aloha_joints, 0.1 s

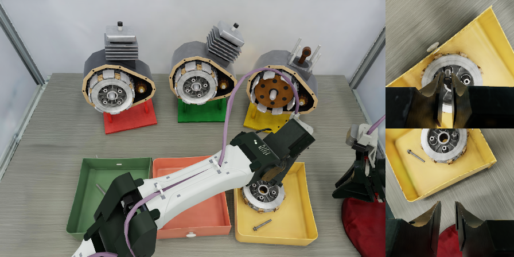R joints -28 94 72 -77 -49 -91, 274 -330 139, 26 71 -66, 88 -46 -15, 18. L joints -59 144 135 -43 -12 -15, 342 -198 82, 48 -41 -78, -64 -77 1, 10. Camera 4 0 709, 60 1 -80, 2 -100 0
[-1.029, 2.520, 2.353, -0.747, -0.207, -0.253, 0.10, -0.490, 1.638, 1.253, -1.345, -0.850, -1.580, 0.19]

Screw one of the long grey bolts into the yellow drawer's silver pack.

[-1.032, 2.522, 2.326, -0.716, -0.203, -0.248, 0.00, -0.490, 1.638, 1.253, -1.345, -0.850, -1.580, 0.20]
